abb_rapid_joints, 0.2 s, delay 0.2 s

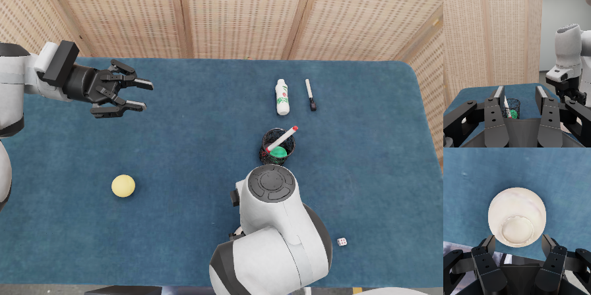R joints 27 -16 6 -171 7 143 -38, 223 -104 93, -19 -7 -98, 34 -94 0, 63. L joints -2 24 25 -118 -72 65 102, 485 177 293, -12 -99 0, -99 12 0, 42. Camera 173 -14 830, 36 2 -93, 8 -100 1
T_ROB_R: MoveAbsJ [26.8,-15.9,6.3,-170.5,6.9,142.7,-38.1], vmax, fine, tool0;
T_ROB_R: g_MoveTo 63.4;
T_ROB_L: MoveAbsJ [-1.6,23.8,25.5,-118.5,-72.3,64.8,101.7], vmax, fine, tool0;
T_ROB_L: g_MoveTo 42.1;

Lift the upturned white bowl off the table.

T_ROB_R: MoveAbsJ [27.3,-13.6,6.3,-171.3,7.5,146.0,-38.2], vmax, fine, tool0;
T_ROB_R: g_MoveTo 63.3;
T_ROB_L: g_MoveTo 42.6;
